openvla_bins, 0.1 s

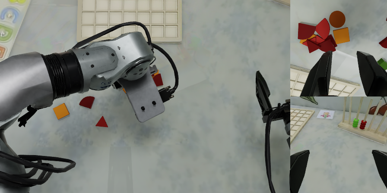R 244 -41 585, -16 -89 43, 99 -17 3, 82. L -35 -30 643, -9 19 98, -89 42 -16, 32. Camera 686, 0 -13 -99

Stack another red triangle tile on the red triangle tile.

128 128 128 128 128 128 255 134 125 128 128 127 127 97
